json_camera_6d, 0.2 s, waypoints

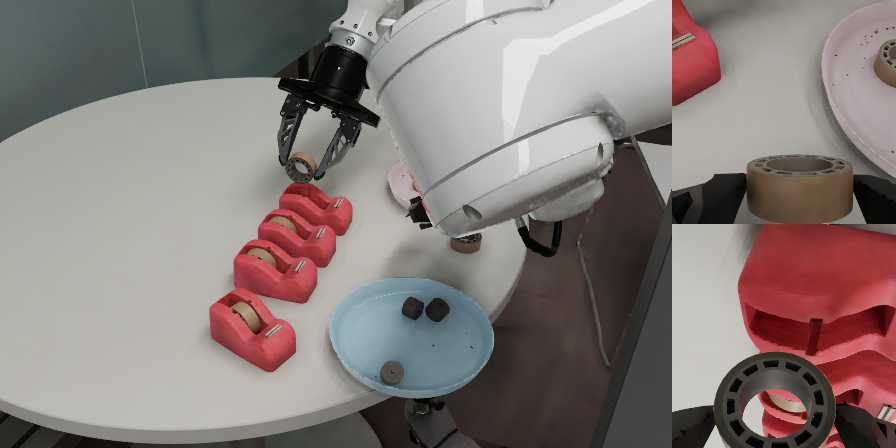R -47 -82 954, -40 91 -1, 91 40 -14, 41. L 123 -21 899, -33 16 93, 87 -34 37, 39. Camera 562, 0 -82 -57
{"right": {"position": [-0.047, -0.082, 0.954], "rotation": [0.121, 0.063, 0.991, 0.907, 0.399, -0.136], "gripper": 0.041}, "left": {"position": [0.123, -0.021, 0.899], "rotation": [-0.372, -0.928, 0.027, 0.866, -0.337, 0.370], "gripper": 0.039}}

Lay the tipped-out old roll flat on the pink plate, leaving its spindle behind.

{"right": {"position": [-0.047, -0.080, 0.955], "rotation": [0.120, 0.063, 0.991, 0.907, 0.399, -0.135], "gripper": 0.000}, "left": {"position": [0.137, -0.038, 0.924], "rotation": [-0.308, -0.951, 0.009, 0.910, -0.292, 0.295], "gripper": 0.000}}
